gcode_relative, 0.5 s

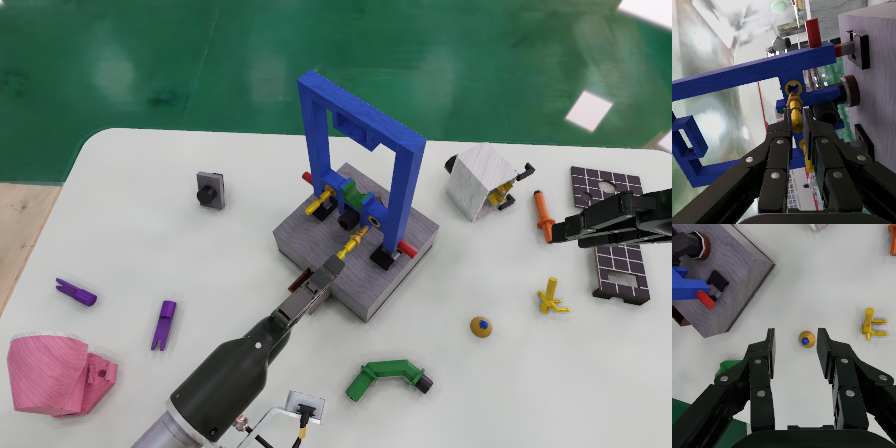R 461 -260 223, 27 36 -89, 1 -93 -37, 34. L 448 20 157, 77 -64 0, 14 16 -98, 9. Camera 238 -3 651, 49 4 -87, 2 -100 -3

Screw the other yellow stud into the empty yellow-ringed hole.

T1 G91 G1 X0.0 Y0.0 Z0.0 A0.0 B0.0 C0.0 S34.8
T2 G91 G1 X3.6 Y-3.0 Z-0.5 A-0.1 B0.5 C-0.5 S0.0
